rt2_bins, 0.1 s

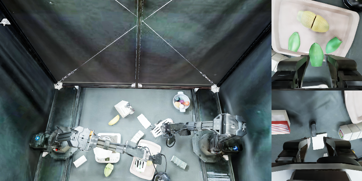R 113 -117 48, 24 38 -89, -62 77 15, 30. L -92 -24 63, 0 1 -100, -99 13 0, 31. Camera -228 13 1254, 45 -1 -89, 2 -100 1

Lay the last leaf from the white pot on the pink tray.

0 127 127 127 126 128 128 139 127 128 124 128 128 128 140
